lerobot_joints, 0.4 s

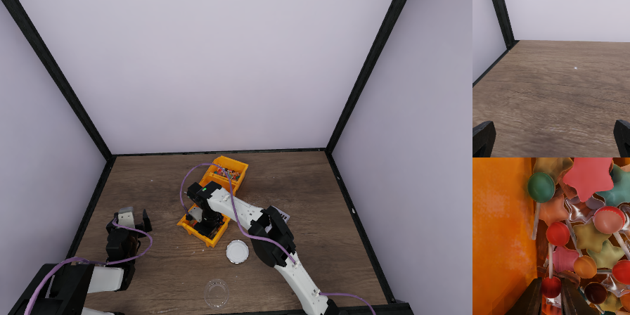R joints 45 139 121 -73 -15 -12, 295 51 26, -22 15 -96, 80 -54 -26, 13. L joints -4 89 13 62 -16 -2, 361 332 98, 95 21 -23, 20 -98 -5, 88. Camera -55 -30 873, 66 -5 -75, -5 -100 1
{"right_j1.pos": 44.8, "right_j2.pos": 139.2, "right_j3.pos": 120.5, "right_j4.pos": -73.3, "right_j5.pos": -14.9, "right_j6.pos": -11.6, "right_grip.pos": 15, "left_j1.pos": -4.1, "left_j2.pos": 88.8, "left_j3.pos": 12.6, "left_j4.pos": 62.3, "left_j5.pos": -15.7, "left_j6.pos": -1.7, "left_grip.pos": 100}

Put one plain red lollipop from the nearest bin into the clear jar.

{"right_j1.pos": 42.6, "right_j2.pos": 135.6, "right_j3.pos": 131.0, "right_j4.pos": -83.7, "right_j5.pos": -15.3, "right_j6.pos": -14.3, "right_grip.pos": 12, "left_j1.pos": -4.1, "left_j2.pos": 88.8, "left_j3.pos": 12.6, "left_j4.pos": 62.3, "left_j5.pos": -15.7, "left_j6.pos": -1.7, "left_grip.pos": 100}
